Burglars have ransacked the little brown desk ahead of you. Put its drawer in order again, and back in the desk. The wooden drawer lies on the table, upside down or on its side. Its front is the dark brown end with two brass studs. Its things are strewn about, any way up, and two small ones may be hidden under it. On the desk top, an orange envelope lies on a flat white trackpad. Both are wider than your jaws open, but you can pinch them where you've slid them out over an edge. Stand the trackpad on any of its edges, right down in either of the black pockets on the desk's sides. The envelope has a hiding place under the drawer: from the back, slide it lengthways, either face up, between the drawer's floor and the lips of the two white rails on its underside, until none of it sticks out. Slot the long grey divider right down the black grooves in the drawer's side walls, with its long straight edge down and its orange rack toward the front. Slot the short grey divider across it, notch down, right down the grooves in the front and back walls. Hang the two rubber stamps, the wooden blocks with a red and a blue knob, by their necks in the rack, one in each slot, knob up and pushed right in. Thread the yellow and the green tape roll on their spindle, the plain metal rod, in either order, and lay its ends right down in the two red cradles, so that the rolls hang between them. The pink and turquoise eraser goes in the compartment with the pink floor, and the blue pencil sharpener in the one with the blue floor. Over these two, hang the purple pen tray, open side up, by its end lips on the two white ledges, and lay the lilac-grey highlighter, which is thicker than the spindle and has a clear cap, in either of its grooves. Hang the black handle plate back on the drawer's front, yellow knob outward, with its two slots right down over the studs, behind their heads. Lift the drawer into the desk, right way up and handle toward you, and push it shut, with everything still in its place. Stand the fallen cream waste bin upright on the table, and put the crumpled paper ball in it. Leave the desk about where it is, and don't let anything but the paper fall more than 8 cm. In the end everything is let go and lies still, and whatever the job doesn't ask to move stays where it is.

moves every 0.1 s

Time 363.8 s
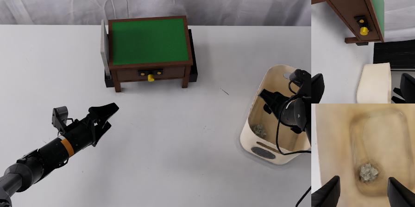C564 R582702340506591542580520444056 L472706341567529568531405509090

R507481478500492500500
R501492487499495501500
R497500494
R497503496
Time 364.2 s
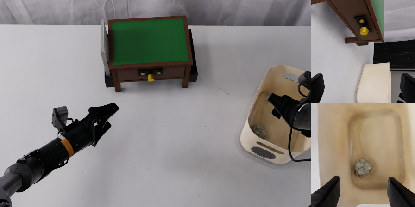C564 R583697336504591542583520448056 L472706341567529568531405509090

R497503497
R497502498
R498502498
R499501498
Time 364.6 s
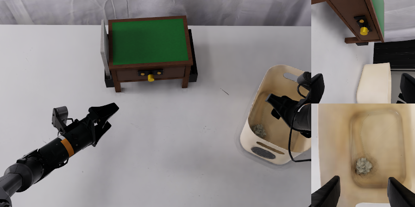C564 R583698336503591542583521449056 L472706341567529568531405509090

hold
hold
hold
hold
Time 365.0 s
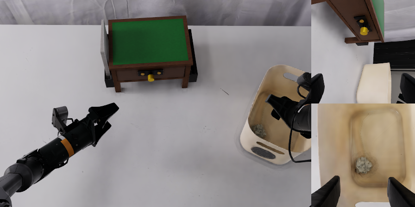C564 R583698336503591542583521449056 L472706341567529568531405509090

hold
hold
hold
hold
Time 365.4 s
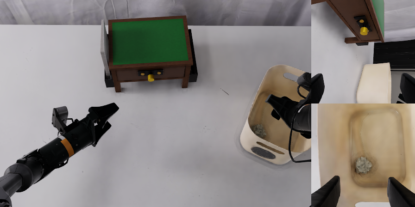C564 R583698336503591542583521449056 L472706341567529568531405509090

hold
hold
hold
hold
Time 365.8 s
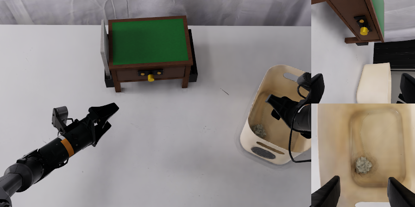C564 R583698336503591542583521449056 L472706341567529568531405509090

done
